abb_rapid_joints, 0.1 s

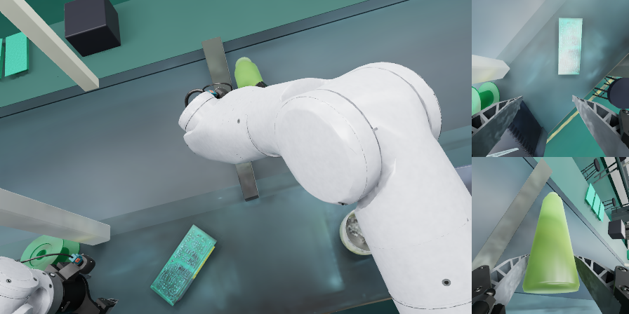R joints 24 -101 -63 -76 160 27 -44, 553 -67 154, 52 -37 -77, 33 -75 57, 65. L joints -85 -44 122 -131 -79 28 -20, 231 344 162, 6 -6 -100, -73 -68 0, 82. Camera 141 -47 857, 39 8 -92, -21 -96 -17
T_ROB_R: MoveAbsJ [24.1,-100.8,-62.5,-76.3,160.1,27.5,-44.1], vmax, fine, tool0;
T_ROB_R: g_MoveTo 65.3;
T_ROB_L: MoveAbsJ [-85.1,-43.6,121.7,-130.6,-79.2,27.8,-19.6], vmax, fine, tool0;
T_ROB_L: g_MoveTo 81.5;

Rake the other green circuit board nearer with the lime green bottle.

T_ROB_R: MoveAbsJ [23.5,-96.9,-61.8,-82.2,161.6,14.8,-44.7], vmax, fine, tool0;
T_ROB_R: g_MoveTo 23.9;
T_ROB_L: g_MoveTo 82.6;
